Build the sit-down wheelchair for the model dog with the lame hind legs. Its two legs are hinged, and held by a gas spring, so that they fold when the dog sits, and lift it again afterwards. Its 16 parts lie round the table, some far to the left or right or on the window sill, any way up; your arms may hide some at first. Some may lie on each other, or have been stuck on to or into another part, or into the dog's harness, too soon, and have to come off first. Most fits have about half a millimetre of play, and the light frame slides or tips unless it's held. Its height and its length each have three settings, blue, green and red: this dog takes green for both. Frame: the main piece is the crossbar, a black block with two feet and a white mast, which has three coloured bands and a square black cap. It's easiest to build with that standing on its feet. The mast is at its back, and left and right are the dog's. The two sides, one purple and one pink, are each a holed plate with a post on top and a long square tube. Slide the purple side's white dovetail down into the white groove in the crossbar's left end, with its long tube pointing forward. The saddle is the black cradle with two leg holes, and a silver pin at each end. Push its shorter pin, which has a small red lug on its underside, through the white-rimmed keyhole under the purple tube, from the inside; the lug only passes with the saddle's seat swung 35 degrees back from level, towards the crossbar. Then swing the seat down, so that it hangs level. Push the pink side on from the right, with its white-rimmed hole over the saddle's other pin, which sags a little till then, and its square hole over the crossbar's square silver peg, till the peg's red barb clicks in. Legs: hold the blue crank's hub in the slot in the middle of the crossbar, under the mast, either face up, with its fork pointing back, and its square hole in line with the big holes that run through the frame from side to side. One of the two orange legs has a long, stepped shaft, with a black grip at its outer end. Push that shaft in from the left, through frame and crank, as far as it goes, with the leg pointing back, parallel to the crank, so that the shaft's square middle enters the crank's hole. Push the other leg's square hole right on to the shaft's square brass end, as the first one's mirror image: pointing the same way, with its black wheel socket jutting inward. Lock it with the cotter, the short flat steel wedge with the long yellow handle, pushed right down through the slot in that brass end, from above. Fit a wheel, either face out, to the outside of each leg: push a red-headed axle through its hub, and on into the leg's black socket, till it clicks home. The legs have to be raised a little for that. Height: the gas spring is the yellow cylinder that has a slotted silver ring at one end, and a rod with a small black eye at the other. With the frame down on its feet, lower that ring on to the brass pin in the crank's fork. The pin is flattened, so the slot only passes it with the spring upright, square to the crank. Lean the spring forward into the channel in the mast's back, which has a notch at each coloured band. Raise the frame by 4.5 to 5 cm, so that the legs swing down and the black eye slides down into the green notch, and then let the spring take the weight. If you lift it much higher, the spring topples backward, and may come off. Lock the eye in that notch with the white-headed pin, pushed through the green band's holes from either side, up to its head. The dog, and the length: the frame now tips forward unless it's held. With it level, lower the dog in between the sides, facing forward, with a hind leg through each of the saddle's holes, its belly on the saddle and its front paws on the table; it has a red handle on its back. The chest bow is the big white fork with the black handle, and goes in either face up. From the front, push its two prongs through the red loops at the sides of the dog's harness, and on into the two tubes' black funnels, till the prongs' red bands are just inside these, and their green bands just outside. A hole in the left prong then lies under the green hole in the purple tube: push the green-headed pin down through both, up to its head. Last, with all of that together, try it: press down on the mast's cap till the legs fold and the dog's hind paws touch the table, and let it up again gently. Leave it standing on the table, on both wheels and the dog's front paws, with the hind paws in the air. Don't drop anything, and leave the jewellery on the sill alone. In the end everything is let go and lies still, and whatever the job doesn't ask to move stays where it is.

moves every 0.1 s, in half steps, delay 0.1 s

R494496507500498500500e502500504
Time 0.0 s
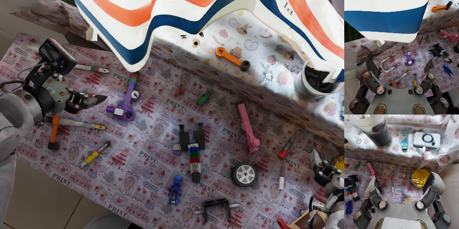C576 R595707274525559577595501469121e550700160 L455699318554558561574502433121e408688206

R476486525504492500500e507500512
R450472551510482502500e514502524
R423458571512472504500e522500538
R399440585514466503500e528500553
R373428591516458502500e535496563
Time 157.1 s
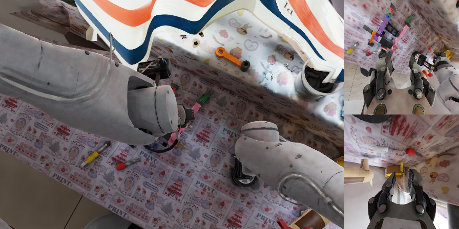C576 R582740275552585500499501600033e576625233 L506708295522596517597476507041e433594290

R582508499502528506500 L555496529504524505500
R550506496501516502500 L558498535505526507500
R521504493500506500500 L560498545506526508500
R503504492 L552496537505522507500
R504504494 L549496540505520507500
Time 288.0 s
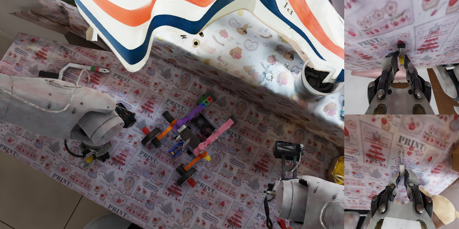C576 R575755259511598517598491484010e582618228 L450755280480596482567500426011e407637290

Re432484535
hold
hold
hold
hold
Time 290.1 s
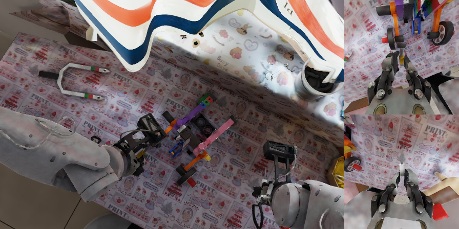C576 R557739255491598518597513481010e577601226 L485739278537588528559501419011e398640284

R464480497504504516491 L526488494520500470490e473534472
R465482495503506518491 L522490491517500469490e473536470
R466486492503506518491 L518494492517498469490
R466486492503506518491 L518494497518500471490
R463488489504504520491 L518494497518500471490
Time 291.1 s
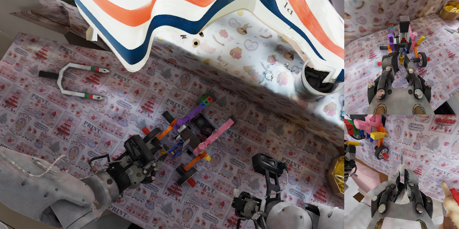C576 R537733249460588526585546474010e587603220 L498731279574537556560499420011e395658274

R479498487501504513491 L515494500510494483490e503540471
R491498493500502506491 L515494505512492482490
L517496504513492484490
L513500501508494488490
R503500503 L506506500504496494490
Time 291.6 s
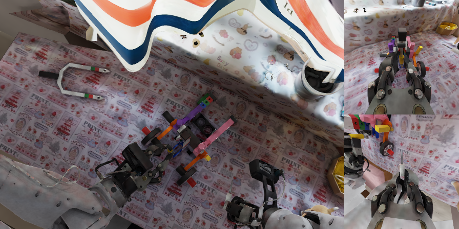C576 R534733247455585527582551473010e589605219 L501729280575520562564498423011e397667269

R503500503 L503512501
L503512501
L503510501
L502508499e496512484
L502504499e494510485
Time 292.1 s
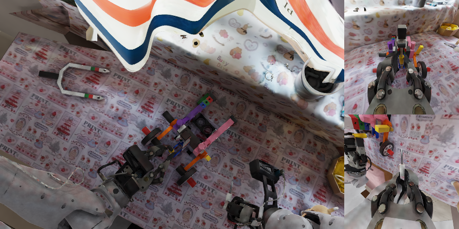C576 R534733247455585527582551473010e589605219 L502732280575518563565498424011e399670267

hold
hold
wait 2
L501506502502498499490
L500510500
L501510497500498500490
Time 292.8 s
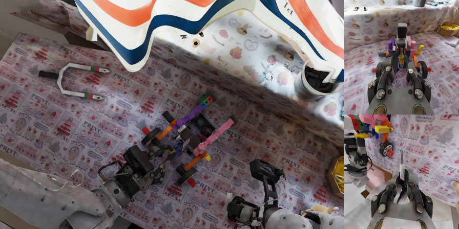C576 R534733248456585527582551473010e589605218 L502733280575518564566499424011e398672265

L502510499
L504510500500496500490
L502506499
L502506499
L500508500e496508486
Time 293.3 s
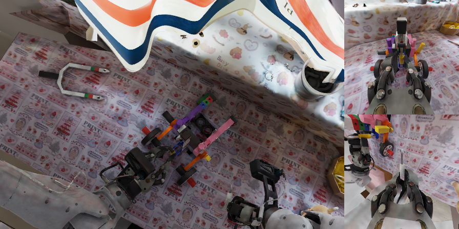C576 R534733248456585527582551473010e589605218 L502735280573518566567499426011e399674263

L502508499e496508484
L500510500
L503512501
L502512499
L502506499
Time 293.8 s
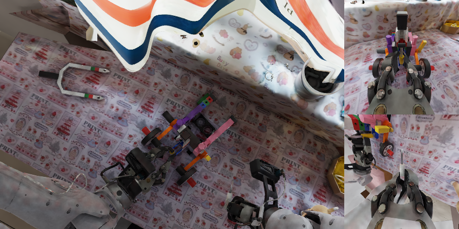C576 R534733248456585527582551473010e589605218 L502738280573518566567499426011e399675262

hold
hold
hold
L503500503492500508490
L506500504485500517490
L507500506481500523490
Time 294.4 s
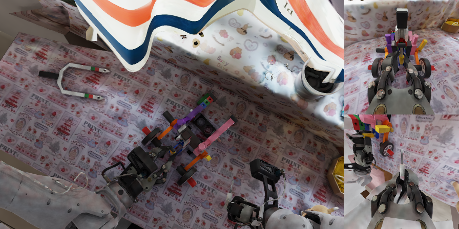C576 R534733248456585527582551473010e589605218 L503738281572525565567499426011e400674264

L507500506481500521490
L507500506481500521490
L507500506481500521490
L503498503490500513490e497490508
Le494500496
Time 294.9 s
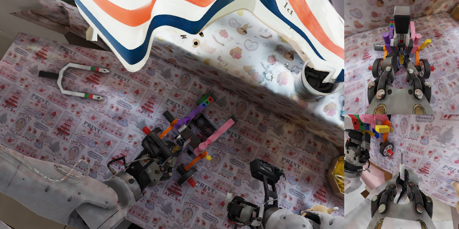C576 R534733248456585527582551473010e589605218 L505739282565547559567500426011e400668270

hold
hold
hold
L497500499500500500518
L499500498500500500518
L500500500500500500514
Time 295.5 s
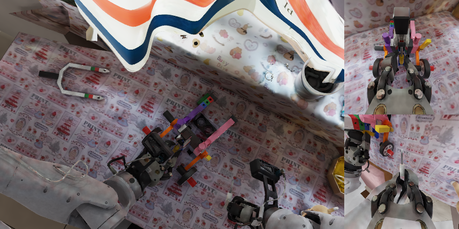C576 R534733248456585527582551473010e589605218 L505739282565547560568500426026e400668270

hold
hold
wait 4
L488490486499512509500
L474482474501522519500
L476472479503528523500
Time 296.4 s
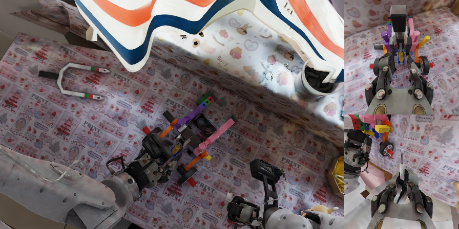C576 R534733248456585527582551473010e589605218 L503738280566550556563503423028e398665271

L484470487503528523500
L493464499502528521500e481442521
L498464501502528521500e482446514
L499460509505526522506
L501460508505526522506
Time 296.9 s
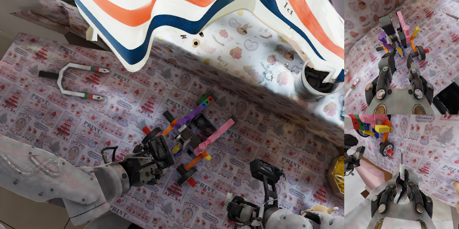C576 R534733248456585527582551473010e589605218 L500730277565566537537515408030e394649278

L503462507505526522506
L503462507504526520500
L504462509504526520500
L505464511505526522500
L509466511504526520500
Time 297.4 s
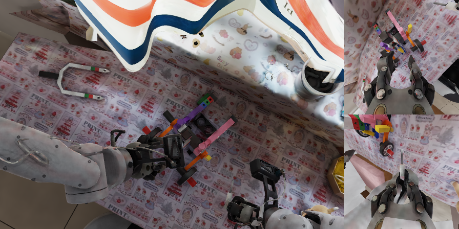C576 R534733248456585527582551473010e589605218 L499723277557579523509522403035e395638282

L511466511504526520500
L512470512505528522505
L515472515504528520505
L517476519504526520500e533490521
L516478517505526522500
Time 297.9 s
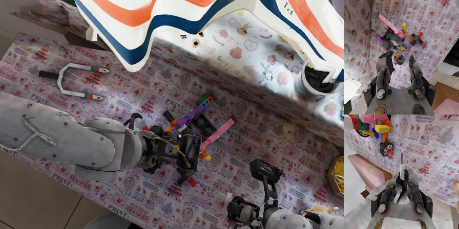C576 R534733248456585527582551473010e589605218 L501717278545588511482522404040e400633287

L518478517502526521500
L520480518502526521500
L520482522505526522500
L520482518505526522500
L520484518504526520500
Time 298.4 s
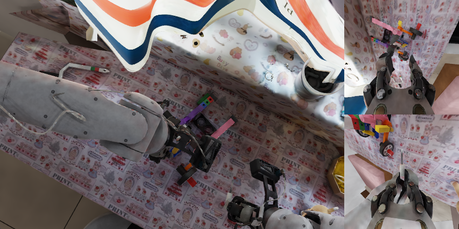C576 R534733248456585527582551473010e589605218 L504713281525597503452515414040e414629293

L520488518504526520500
L519494520504524520500
L518498517503522518500
L514500514502516514500
L511502511501512513500
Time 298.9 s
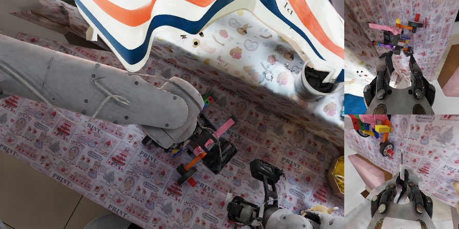C576 R534733248456585527582551473010e589605218 L508711284510599501434508426040e427626296

L509502511502512510500
L509504511502512510500
L506504510502512510500
L506504508501508508500
L504502505e520484501
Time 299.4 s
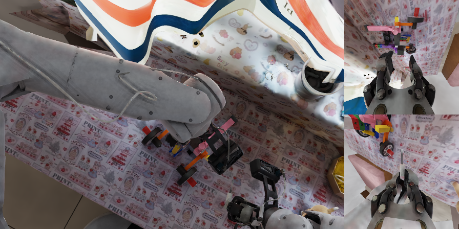C576 R534733248456585527582551473010e589605218 L510712286501600501425502433040e435625297

Le511484500
L500500504
hold
hold
Le512470497
Le524444495
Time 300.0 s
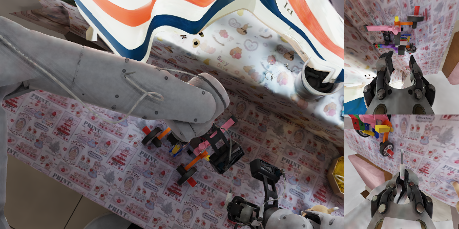C576 R534733248456585527582551473010e589605218 L510712286500600501425501434040e438621297

L498498505e528432490
L499498507e531434487
L497498508e534436484
L497498508e537438478
L497498508e538440476
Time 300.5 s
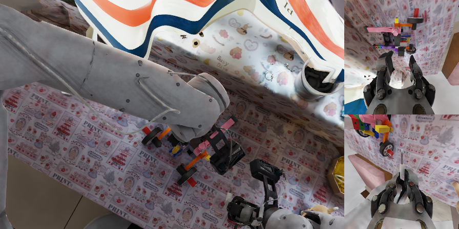C576 R534733248456585527582551473010e589605218 L510712286500600500425500434040e446605293

L498498505e541444472
L496498506e542446470
L496498506e544450465
L496500506e545454462
L496500506e546458459
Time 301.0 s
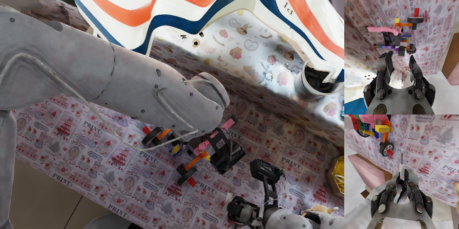C576 R534733248456585527582551473010e589605218 L511712286501600500425501434040e456592285

L496500506e547462457
L496498506e542470461
L496498506
L498500505
hold
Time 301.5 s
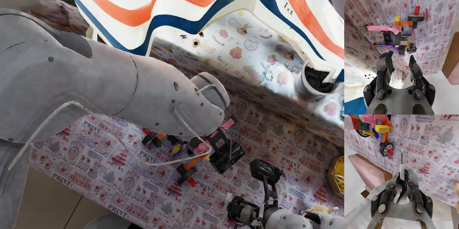C576 R534733248456585527582551473010e589605218 L510712287500600501425501434040e464586278

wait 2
L500506500
L500510500500502500500
L500512500
L500512500499502498500
L498510501
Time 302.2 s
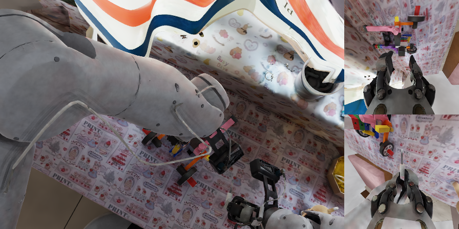C576 R534733248456585527582551473010e589605218 L510714287500600501424501435040e464587279

L498510501
L498512501
L499514503498502501500
L500512500
L500512500
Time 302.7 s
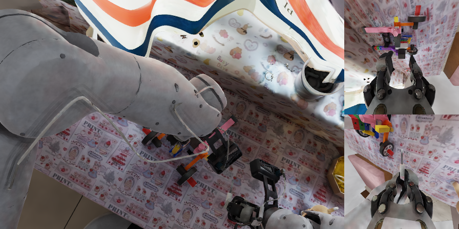C576 R534733248456585527582551473010e589605218 L510717287501600500424501435040e465589280

L500512500
L500512500
L500508500
L500508500
L500510500
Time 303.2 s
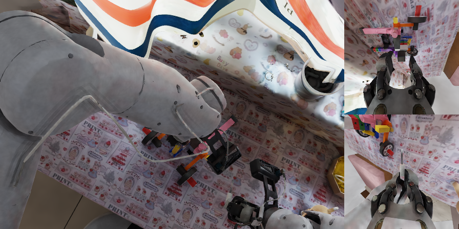C576 R534733248456585527582551473010e589605218 L510719287500600500424500435040e466591281

L500512500
L500512500
L500514500
L498514501
L498508501499500498460
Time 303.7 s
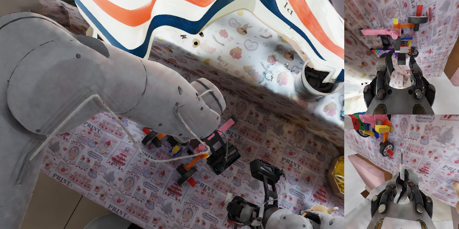C576 R534733248456585527582551473010e589605218 L510722287500600500424500435040e467593281

L500502500499500498460
L500500500500500500474
L497500499500500500479
L497500499500500500479
L497500499500500500479
L500500500
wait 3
L500494500500498500490
L500488500500496500490
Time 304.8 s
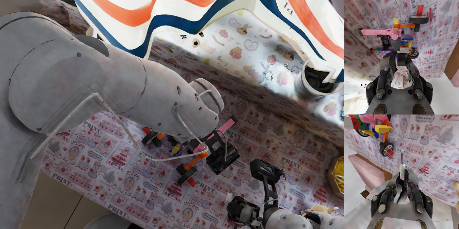C576 R534733248456585527582551473010e589605218 L510723287501600500424501435022e467593282

L502488499500482500490
L506492500500468500490
L509494501502464499490
L511496500502464499490
L511496500499464498490
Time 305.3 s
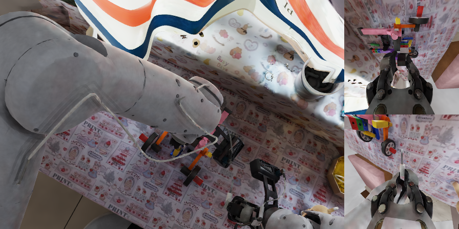C576 R534733248456585527582551473010e589605218 L510721287500600500444500417022e466592281

L510496498499464498490
L511496500501462497490
L511496500502462499490
L508498499500464500490
L508498499499464498490
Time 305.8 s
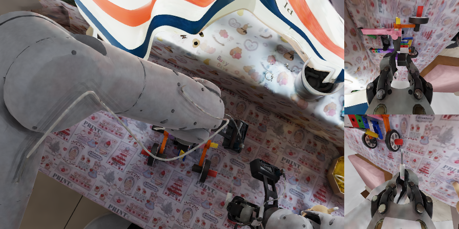C576 R534733248456585527582551473010e589605218 L511721286500600501476500403022e466593282

L511496500499462498490
L511496500499462498490
L511496500499464498490
L510496502502464499490
L510496502502462499490
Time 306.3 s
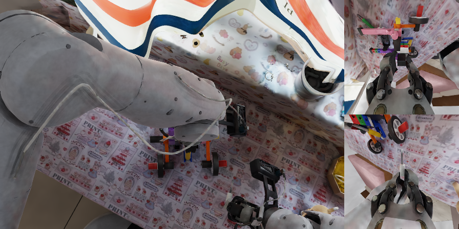C576 R534733248456585527582551473010e589605218 L512721286500600500507500400022e464594283

L510496502499462498490
L508496503499464498490
L508496503499462498490
L510496504499462498490
L510496504501462497490
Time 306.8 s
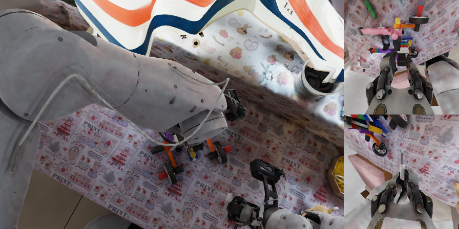C576 R534733248456585527582551473010e589605218 L512721286499600500541501409022e463596285

L511496506501462497490
L510498504499464498490
L509498505499464498490
L509496507501462497490
R487494510502500506491 L509496505501462497490
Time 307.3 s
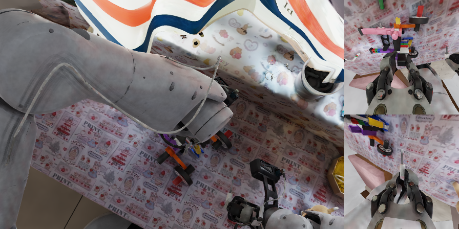C576 R534733248456585527582551473010e589605219 L513721288499600500570501429022e460599288

R474490521505500511491 L510496504499464498490
R468488526507500512491 L509496507499462498490
R467490525507500512491 L509496507501462497490
R467488525505500513491 L509494505501464497490
R468488526505500513491 L510494502499466498490e505494496
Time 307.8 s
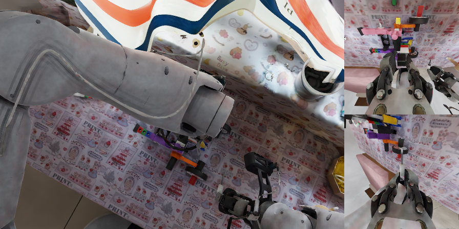C576 R527730254447579531576560476010e590607219 L514721289499600501592501460022e457602290

R468488526505500513491 L508484503499476498490e512478488
R467490525505500513491 L504474509503486501490
R467490525507500512491 L504472509503492501490
R467488525507502512491 L505472502
R470490521505500513491 L505472502e512460478
